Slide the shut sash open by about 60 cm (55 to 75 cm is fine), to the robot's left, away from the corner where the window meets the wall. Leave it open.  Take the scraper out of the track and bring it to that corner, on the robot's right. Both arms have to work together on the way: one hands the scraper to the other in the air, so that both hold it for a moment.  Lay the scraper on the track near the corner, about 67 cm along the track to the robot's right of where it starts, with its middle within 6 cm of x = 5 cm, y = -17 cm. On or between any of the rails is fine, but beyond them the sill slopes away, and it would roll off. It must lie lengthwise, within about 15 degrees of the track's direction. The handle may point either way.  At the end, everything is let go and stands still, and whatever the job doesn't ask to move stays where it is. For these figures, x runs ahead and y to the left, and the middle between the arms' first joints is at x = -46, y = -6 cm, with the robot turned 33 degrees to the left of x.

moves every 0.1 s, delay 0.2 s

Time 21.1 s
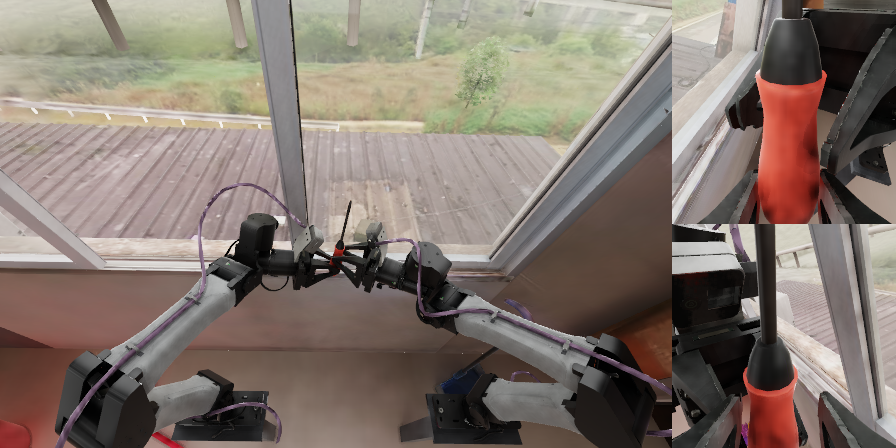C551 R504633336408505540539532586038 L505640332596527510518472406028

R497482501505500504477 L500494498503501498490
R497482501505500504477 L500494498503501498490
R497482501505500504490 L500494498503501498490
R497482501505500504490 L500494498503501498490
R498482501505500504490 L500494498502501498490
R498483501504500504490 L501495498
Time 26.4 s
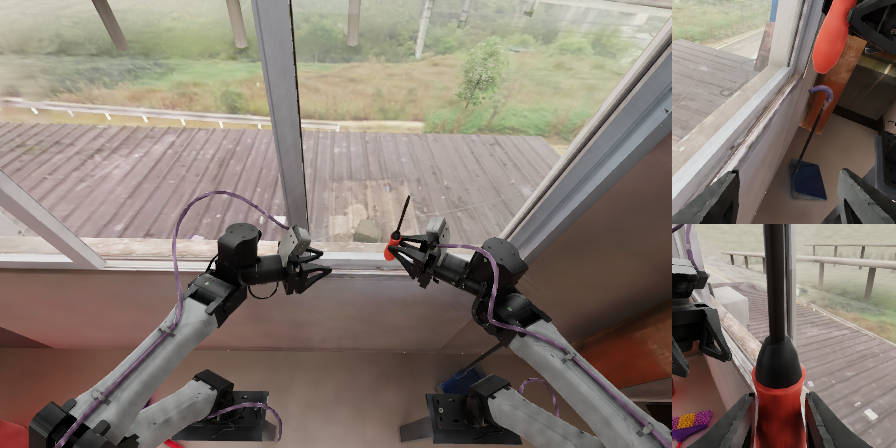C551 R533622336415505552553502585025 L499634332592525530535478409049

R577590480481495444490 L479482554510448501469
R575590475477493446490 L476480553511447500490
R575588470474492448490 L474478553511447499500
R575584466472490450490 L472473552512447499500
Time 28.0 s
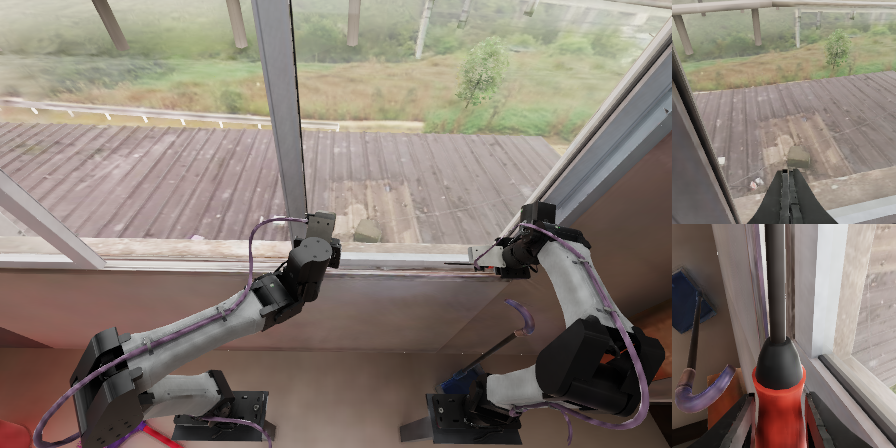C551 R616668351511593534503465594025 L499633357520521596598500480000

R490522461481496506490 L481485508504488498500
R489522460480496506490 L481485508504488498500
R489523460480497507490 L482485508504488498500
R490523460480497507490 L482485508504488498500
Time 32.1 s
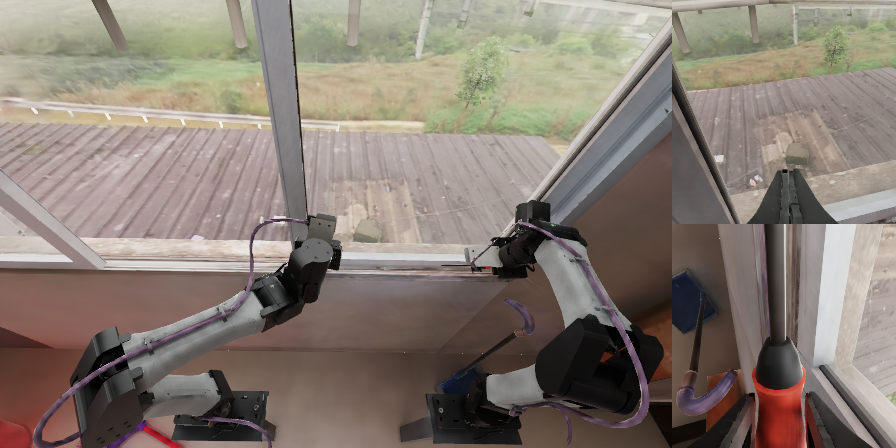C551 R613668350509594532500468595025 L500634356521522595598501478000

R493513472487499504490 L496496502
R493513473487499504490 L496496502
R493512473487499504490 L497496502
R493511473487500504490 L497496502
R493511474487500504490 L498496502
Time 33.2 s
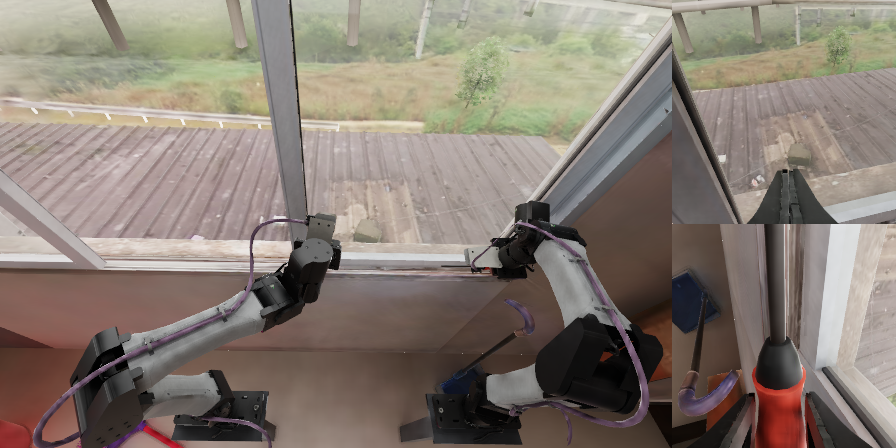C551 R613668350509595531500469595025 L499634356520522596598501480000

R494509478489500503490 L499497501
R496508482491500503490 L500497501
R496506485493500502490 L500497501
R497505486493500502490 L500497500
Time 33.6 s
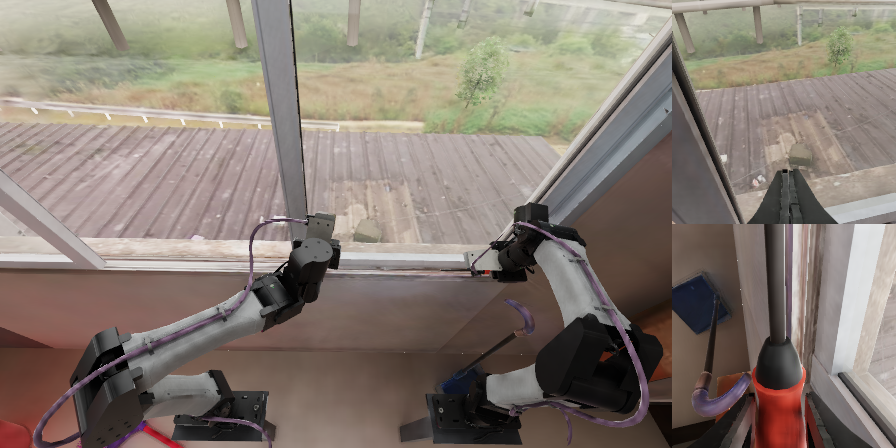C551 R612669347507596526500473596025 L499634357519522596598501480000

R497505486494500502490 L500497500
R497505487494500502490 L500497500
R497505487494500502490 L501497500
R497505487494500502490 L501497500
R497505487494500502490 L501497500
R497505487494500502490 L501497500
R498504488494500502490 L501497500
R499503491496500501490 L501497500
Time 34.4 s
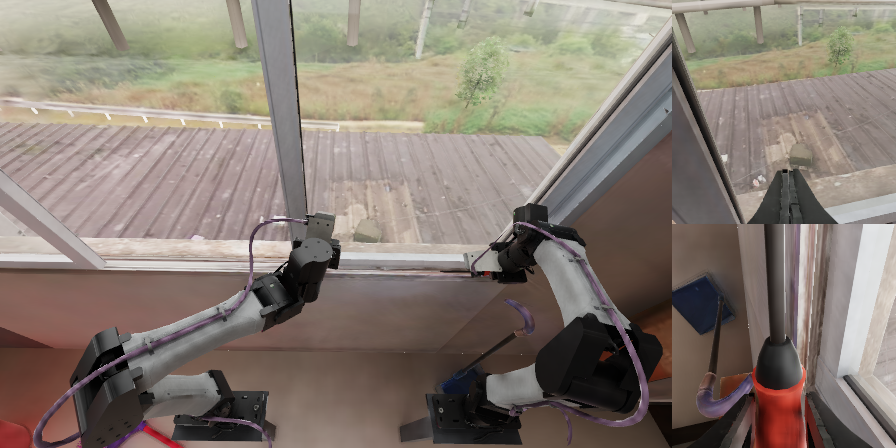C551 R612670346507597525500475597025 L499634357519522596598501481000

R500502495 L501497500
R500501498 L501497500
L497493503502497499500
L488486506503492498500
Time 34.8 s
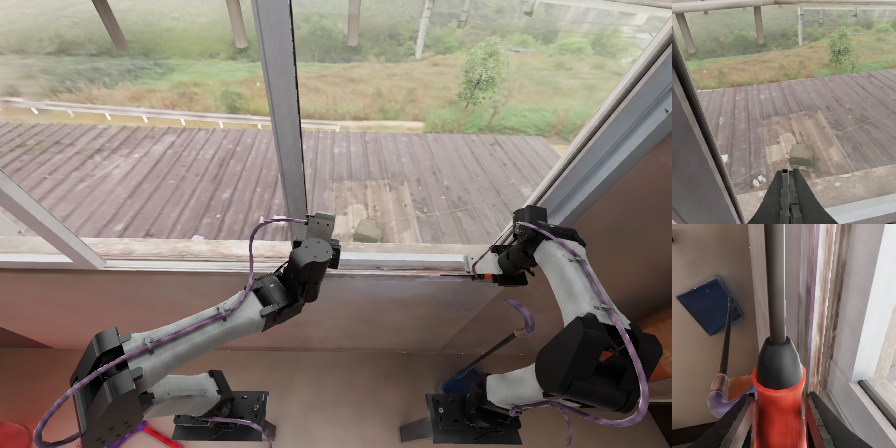C551 R612671344506598521500479598025 L499634357519522596598501481000

L485484508504490498500
L487489506503492499500
L491496504501494500500
L496500502500497501500
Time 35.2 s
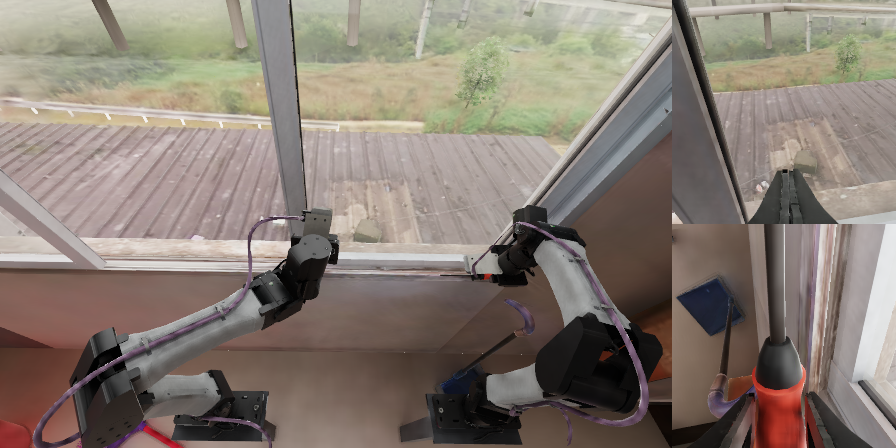C551 R612671344506598521500479598025 L496630358513518597599500486000

L498501502
L499502501
L499503501
L499503501
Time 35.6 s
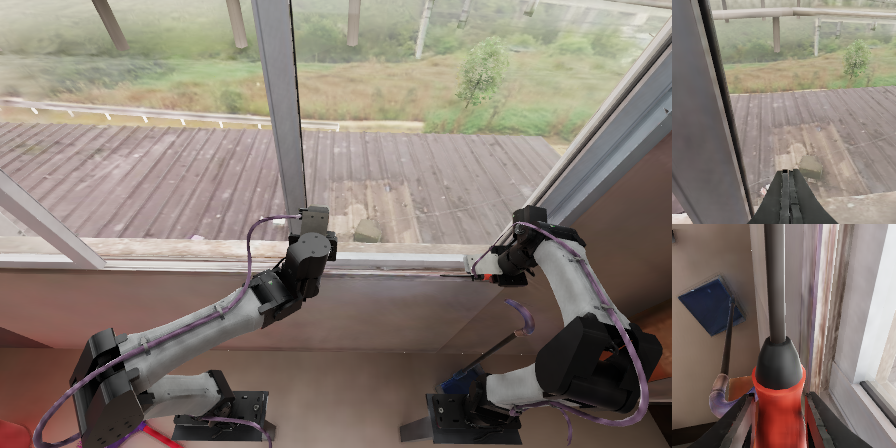C551 R612671343506598521500479598025 L495629358510517598599499490000

L500503501
L500503501
L500503501
L500503501
L500503501
L500503501
L500504501
L497504508499498501500
L494503516499496501500
L492502524499493501500
L491501528499492501500
L494501522499494501500
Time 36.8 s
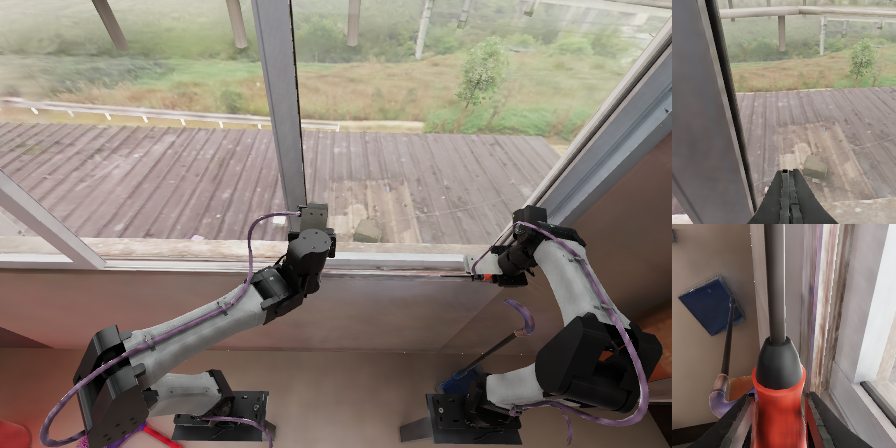C551 R612671343505598521500479598025 L493629362506518598600500493000

L495501515499496501500
L493502506
L488501504
L474501504500497500500
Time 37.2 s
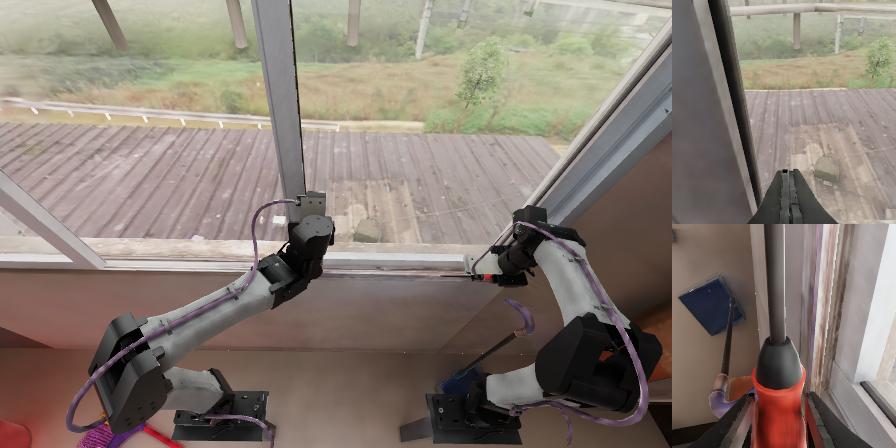C551 R612671343505598521500479598025 L491629368500519598600501500000

L460501504500496500500
L439502504500494500500
L427503504500492501500
L409503505501488502500
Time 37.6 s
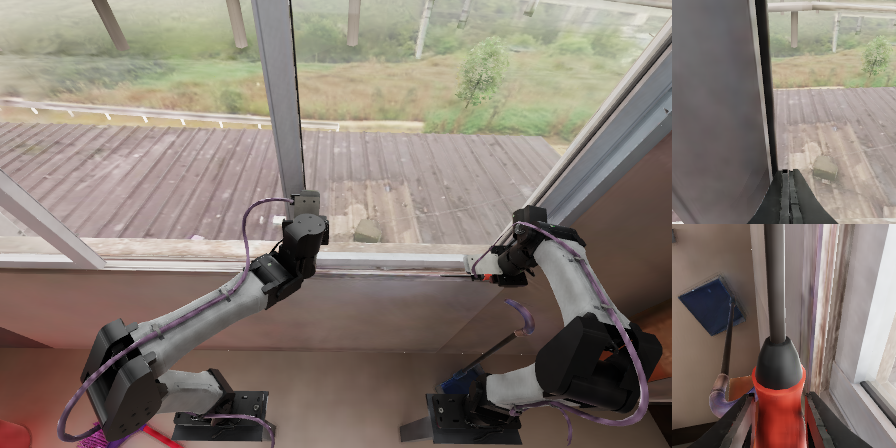C551 R612671343506598521500479598025 L489629368501519598600500498000

L393503505501483503500
L385503504501480504500
L384502504500480504500
L390502504501482503500
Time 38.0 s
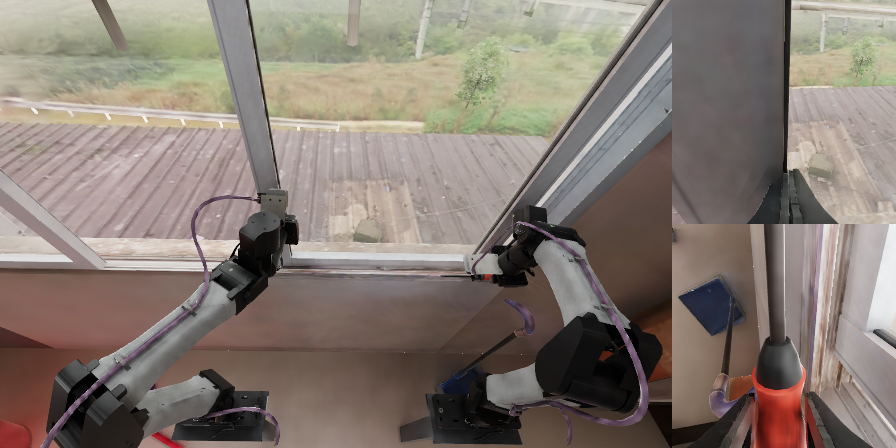C551 R612671343506598521500479598025 L469629368506520598600497495000

L399502504501485503500
L408502503502489503500
L417502503502494502500
L424501503502498502500
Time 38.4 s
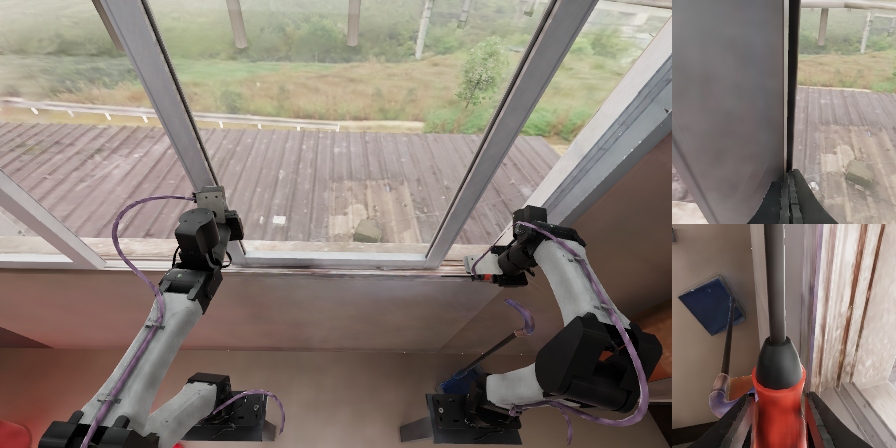C551 R612671343506598521500479598025 L432628369486521597599498515000

L426501503501499502500
L426499503501499503500
L424497502502498503500
L421496502502497503500
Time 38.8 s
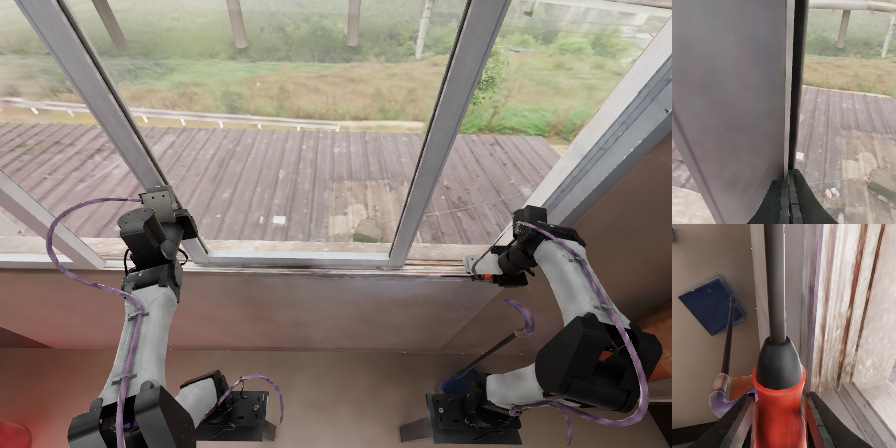C551 R612671343506598521500479598025 L405630369478521595597497523000

L418496502502495504500
L415496501502494504500
L413495501502493505500
L414495501502493505500
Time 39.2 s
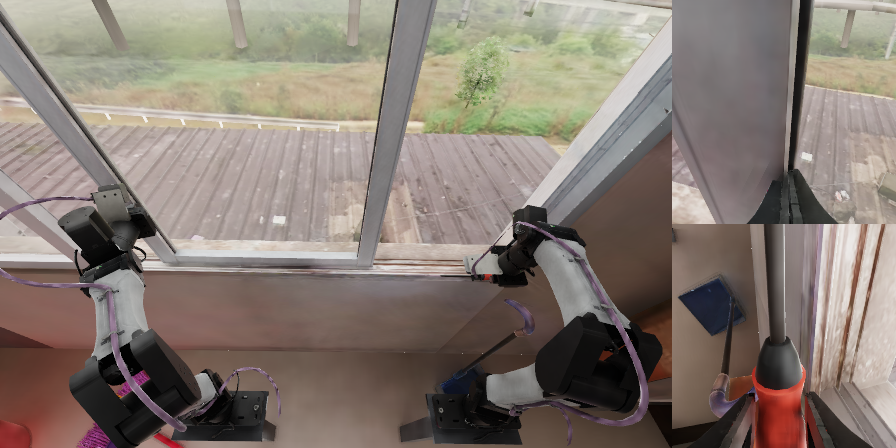C551 R612671343506598521500479598025 L380630369476522595597495526000

L415495500502493505500
L424495500502494505500
L432495499502494505500
L449496499501496505500
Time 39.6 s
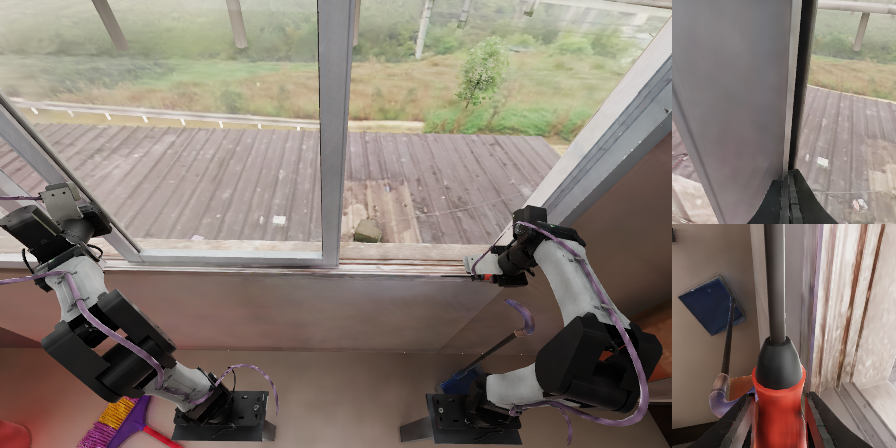C551 R612671343506598521500479598025 L356630369471522593595494531000

L463496498501497504500
L478496498500499504500
L489498500
L499500493500500502500
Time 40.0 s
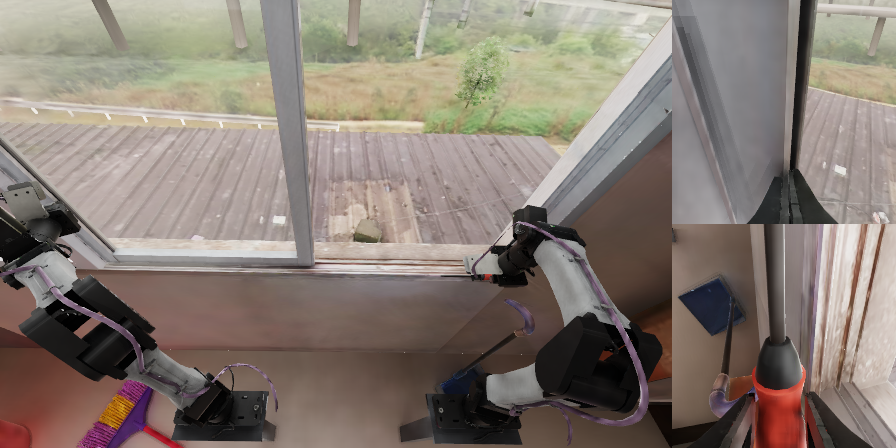C551 R612671343506598521500479598025 L336629369464519591593496537000

L505501486499499501500
L512499472499497501500
L519495460500495502500
L522488458501496503500
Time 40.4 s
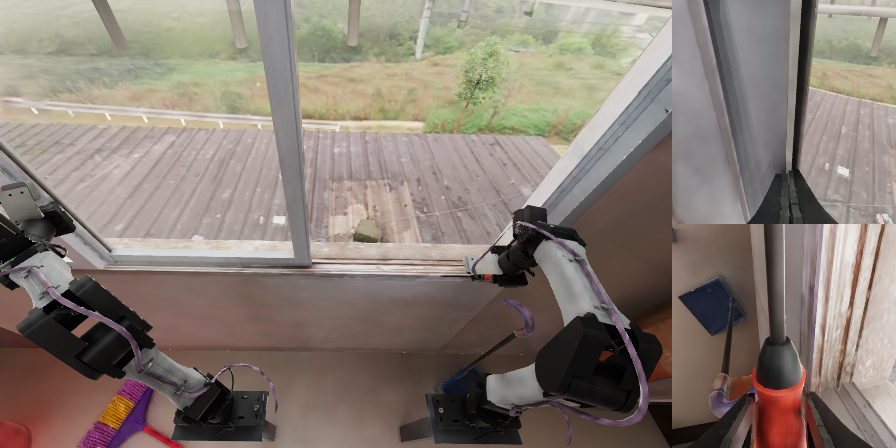C551 R612671343506598521500479598025 L334629368464519591593497537000

L523485463501497504500
L518489480501500503500
L515497494
L511504501
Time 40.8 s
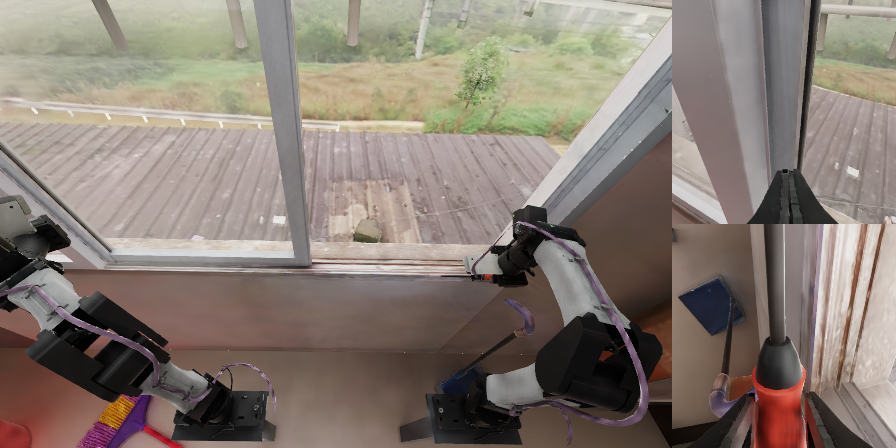C551 R612671343506598521500479598025 L338627356457519588589497545000

L509507502499503500500
L509507502
L509506502499503500500
L509506502499503500500
L509506502
L509506502
L509506502
L508503502
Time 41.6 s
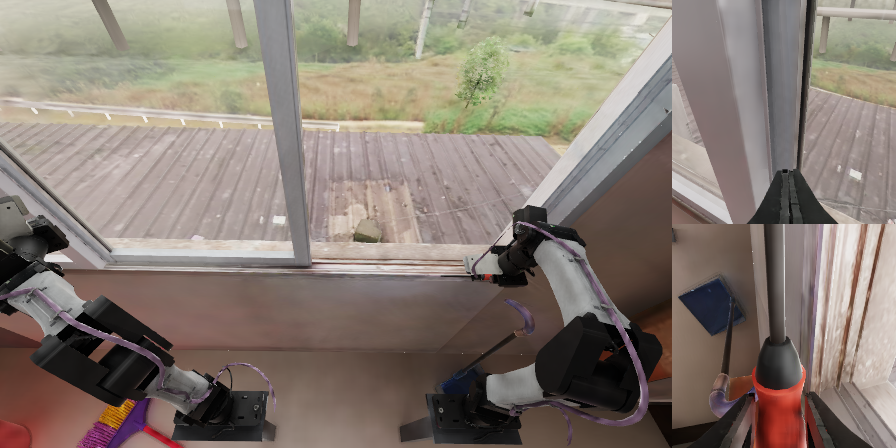C551 R612671343506598521500479598025 L340625353456518588589498546000

L507499501
L505495501
L505496501
L504496501
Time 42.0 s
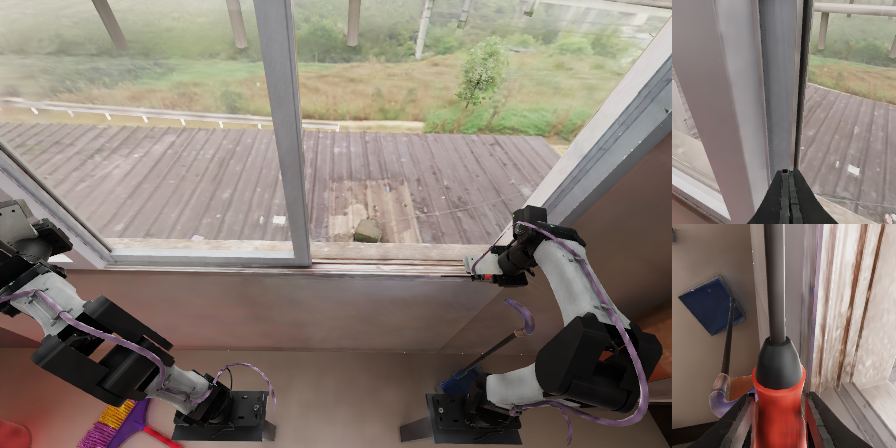C551 R612671343506598521500479598025 L340627353456520588589498545000

L504496501
L504497501
L504496501
L504496501
L504496501
L504496501
L504496501
L504497501
L503498501
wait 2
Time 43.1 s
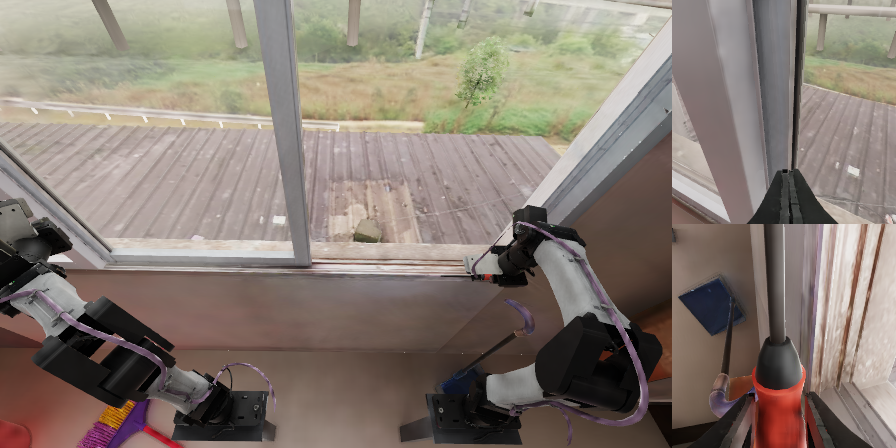C551 R612671343506598521500479598025 L341626353457519588590498544000

hold
R501502508
R502504516499500499490
R505507532498500498490
R506508544498500497490
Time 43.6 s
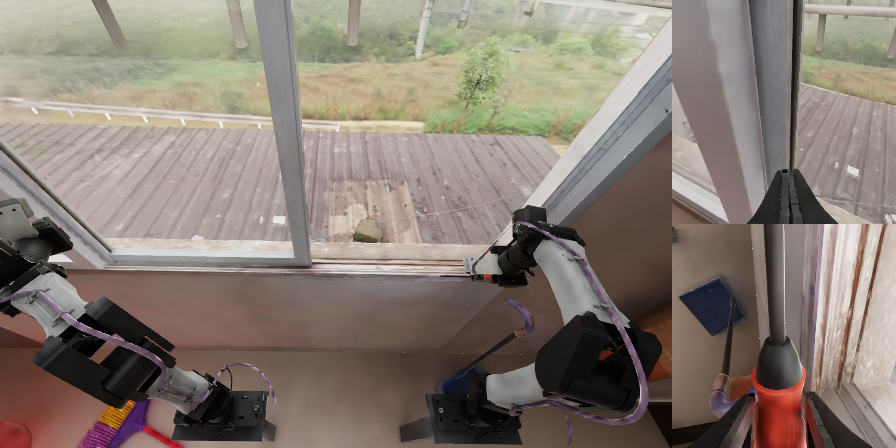C551 R612671343506598520500480598025 L341626353457519588590498544000

R506513550498501497490
R504517549497501497490
R503526537494501498490
R501533525491501499490
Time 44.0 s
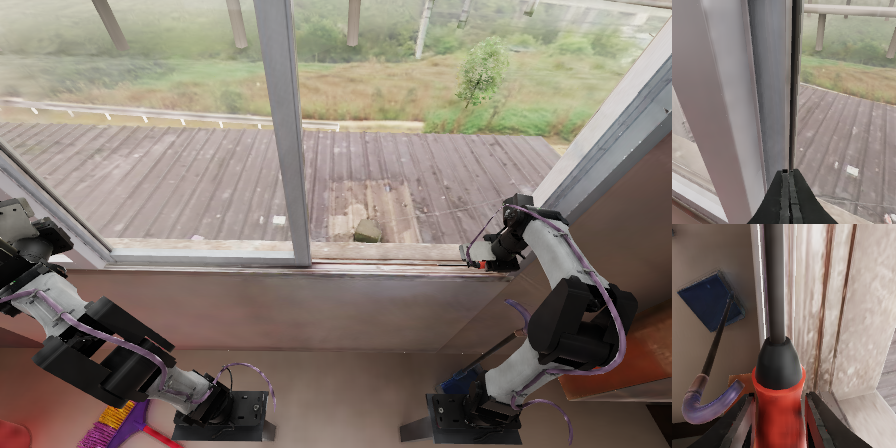C551 R614676357507599515500485599025 L342626353457519588590498544000

R499534511490501500490
R497532504490500501490
R496522502493500501490
R496515502495500500490
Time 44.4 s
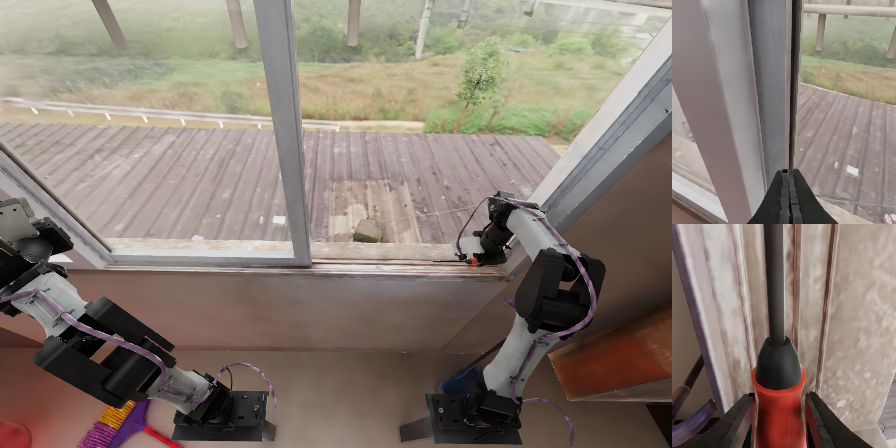C551 R616687364507600505501495600025 L342626353457519588590498544000

R496508502
R496504501
R496501501
R496501501
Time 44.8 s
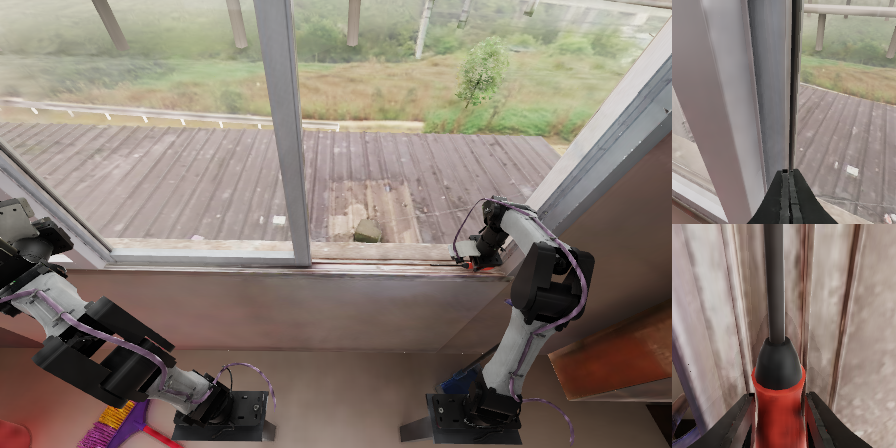C551 R616693364506600500501500600025 L342626353457519588590498544000

R495501502
R495500502
R495501501
R495501501
R496501501
R496500501
R495501501
R495501501
R495501501
R495501501
R495501501
R496501501
R498501500
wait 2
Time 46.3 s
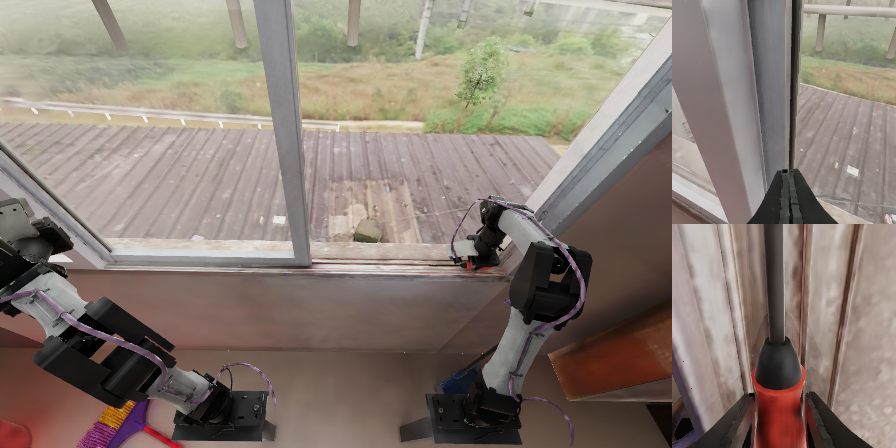C551 R615693365507600500500500600025 L341626353457519588590498544000

hold
R501500500500500500523
R501500500500500500523
R500500500500500500520
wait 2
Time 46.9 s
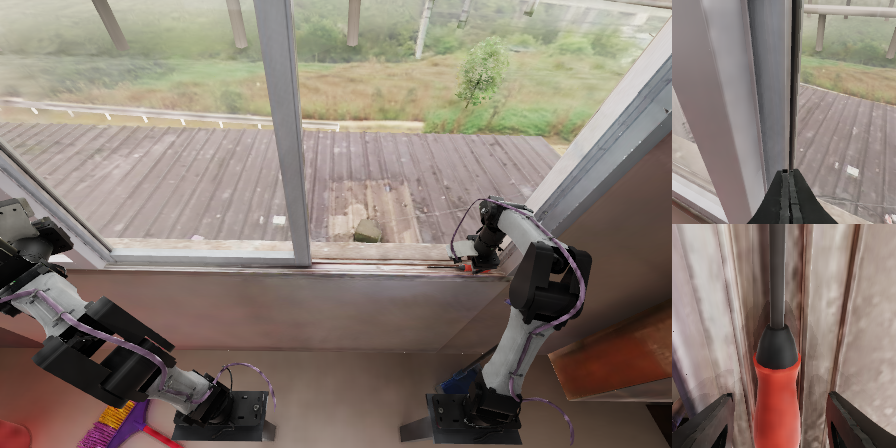C551 R615693365507600500501500600046 L341626353457519588590498544000

hold
R500493500502500500500
R500485500504500500500
R498469498508500499500
R497452496513499497500
R493441486516499497534
R489441475515498497534
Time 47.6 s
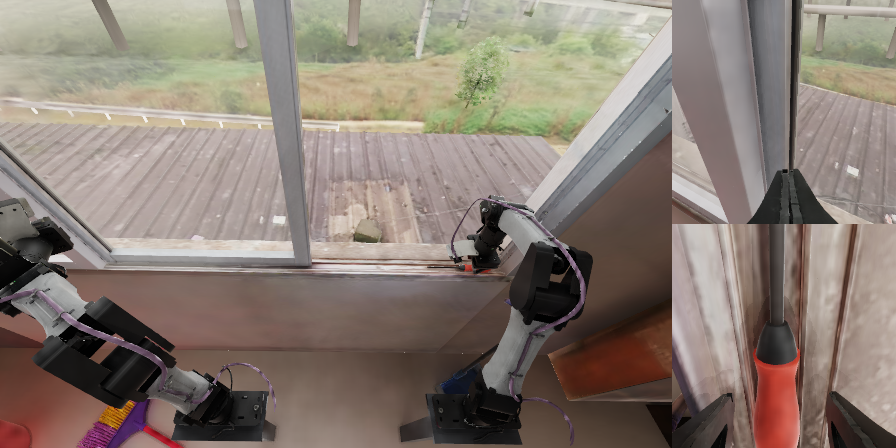C551 R615691365508600502501498600046 L341626353457519588590498544000

R487456471511498498518
R487471472507498499500
R492486480503499500500
R497494488
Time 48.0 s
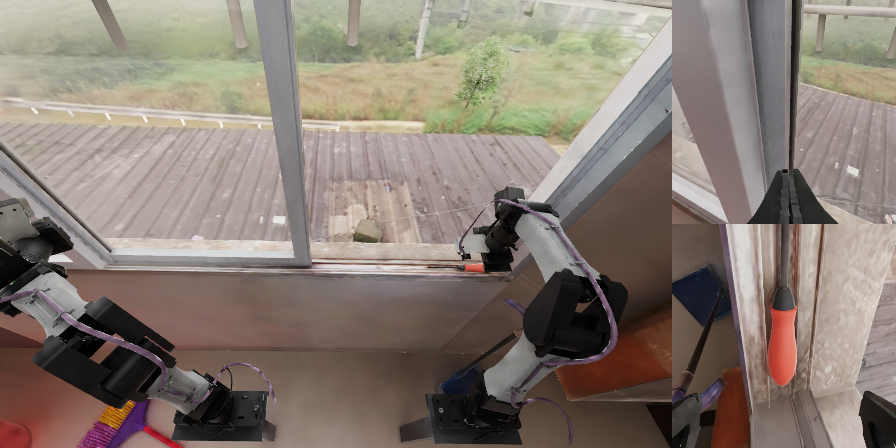C551 R612673359511598518499482598080 L341626353457519588590498544000

R499497494
R499498495
R499498495
R499498495
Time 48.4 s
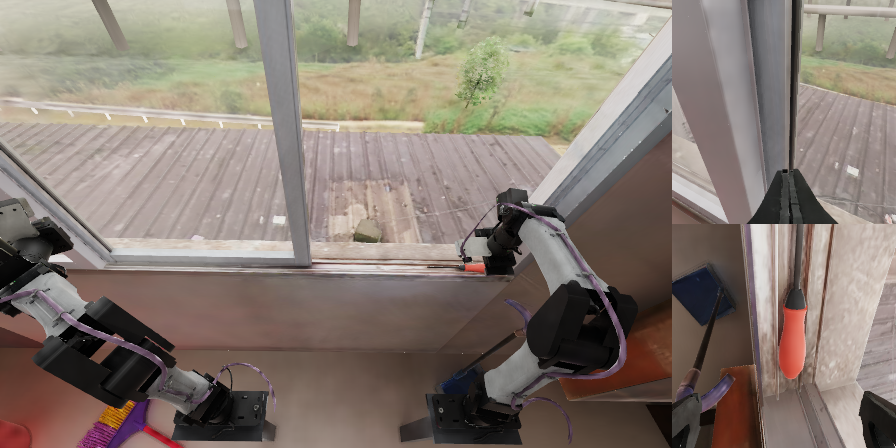C551 R611671357511597519498481598080 L342626353457519588590498544000

R499498495
R500498496
R500497497
hold
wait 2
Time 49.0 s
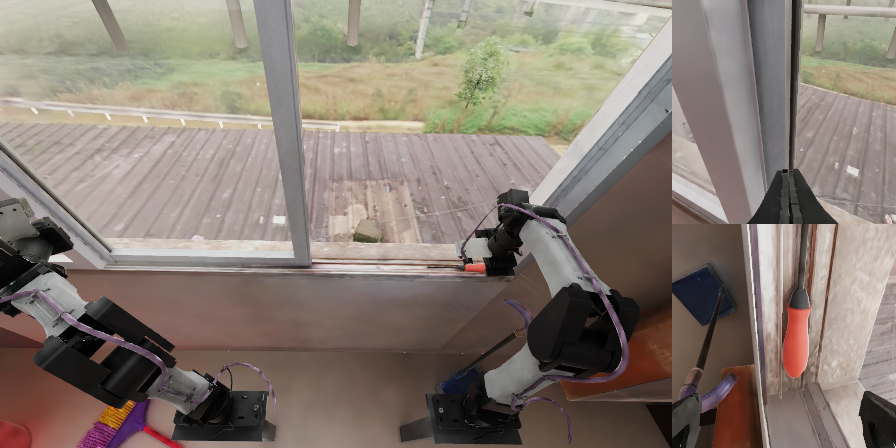C551 R611670356511597520498481598080 L341626353457519588590498544000

hold
hold
hold
hold
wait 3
